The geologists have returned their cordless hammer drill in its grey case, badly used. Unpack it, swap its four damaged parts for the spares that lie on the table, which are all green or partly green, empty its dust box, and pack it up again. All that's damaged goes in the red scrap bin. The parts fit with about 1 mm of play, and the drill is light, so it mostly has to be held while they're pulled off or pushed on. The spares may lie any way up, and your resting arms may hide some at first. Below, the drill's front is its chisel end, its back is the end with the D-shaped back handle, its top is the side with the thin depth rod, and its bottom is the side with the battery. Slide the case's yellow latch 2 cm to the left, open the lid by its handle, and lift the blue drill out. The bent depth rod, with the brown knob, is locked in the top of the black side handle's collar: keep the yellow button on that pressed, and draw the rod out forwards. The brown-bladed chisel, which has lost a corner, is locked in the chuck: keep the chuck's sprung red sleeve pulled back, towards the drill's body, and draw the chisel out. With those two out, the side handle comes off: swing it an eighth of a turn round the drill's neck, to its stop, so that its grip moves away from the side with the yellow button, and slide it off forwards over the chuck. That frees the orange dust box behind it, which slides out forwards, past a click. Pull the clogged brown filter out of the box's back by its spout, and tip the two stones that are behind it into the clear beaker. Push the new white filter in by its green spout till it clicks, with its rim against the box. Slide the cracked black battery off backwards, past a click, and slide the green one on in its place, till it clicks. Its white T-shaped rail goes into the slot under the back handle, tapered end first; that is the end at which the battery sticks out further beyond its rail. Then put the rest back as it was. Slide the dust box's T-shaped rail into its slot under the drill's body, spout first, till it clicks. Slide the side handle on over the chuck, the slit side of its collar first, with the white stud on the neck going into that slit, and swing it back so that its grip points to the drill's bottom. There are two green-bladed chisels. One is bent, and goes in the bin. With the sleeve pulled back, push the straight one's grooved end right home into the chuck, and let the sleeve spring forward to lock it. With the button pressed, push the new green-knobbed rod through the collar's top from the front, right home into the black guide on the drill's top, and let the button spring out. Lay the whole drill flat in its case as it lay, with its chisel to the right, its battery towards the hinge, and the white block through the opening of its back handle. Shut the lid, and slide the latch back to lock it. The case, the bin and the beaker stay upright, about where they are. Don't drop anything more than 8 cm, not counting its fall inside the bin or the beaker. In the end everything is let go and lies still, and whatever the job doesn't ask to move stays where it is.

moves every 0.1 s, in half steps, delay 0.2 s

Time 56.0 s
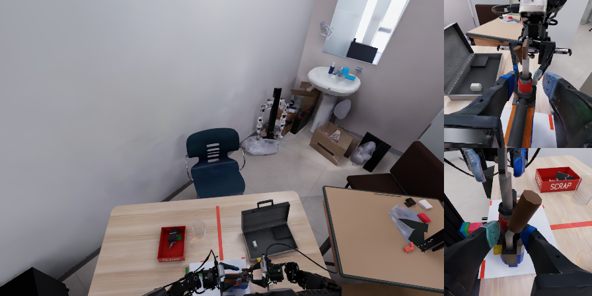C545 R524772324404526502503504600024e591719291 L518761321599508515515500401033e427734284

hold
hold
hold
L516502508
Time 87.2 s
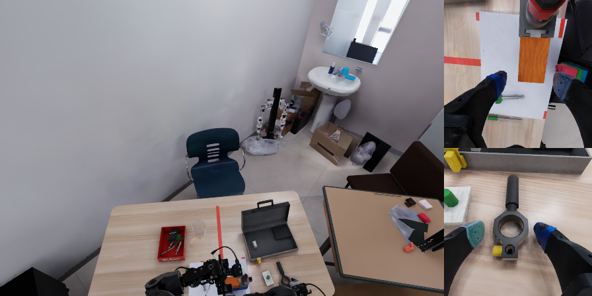C545 R577808327478546586597499526061e583731275 L506778319535593505513501401059e437736300

R481452481501476504500
R457456490504456506500
R441464494504442506500
R434466503506436508500
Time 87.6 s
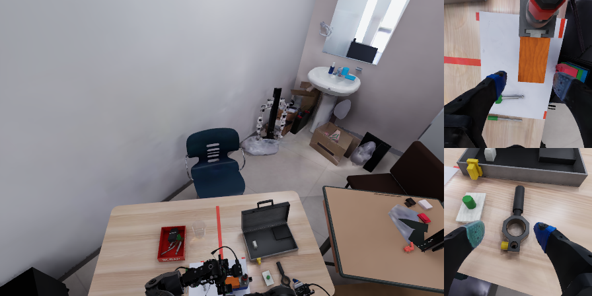C545 R574799323463545581591499542061e589724276 L506778319535593505513501401059e437736300

R437462506506434508500
R437464504506432506500
R441464505507432504500
R440464507506434506500
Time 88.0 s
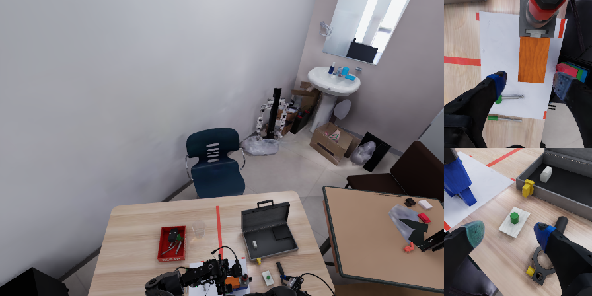C545 R561793323430540559565503576061e591721281 L506778319535593505513501401059e437736300

R440464507506434506500
R442464508508436507500
R438464508508436509500
R437478504504452506500
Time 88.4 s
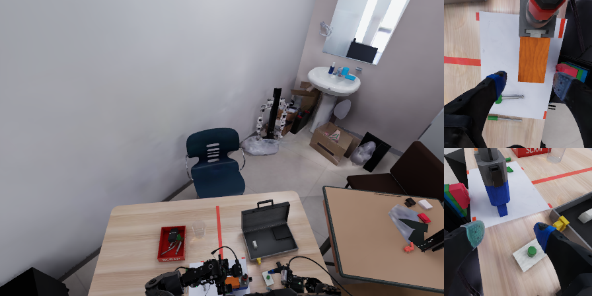C545 R546786323407534515516501599061e589721290 L506778319535593505513501401059e437736300

R439490505505468504500e480520523
R449504493502482501500e485520506
R454506499
R476506496
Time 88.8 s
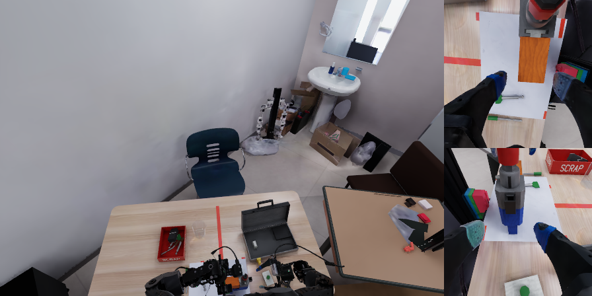C545 R535783324406532490489498599061e586724296 L506778319535593505513501401059e437736300

R488500498
hold
hold
hold
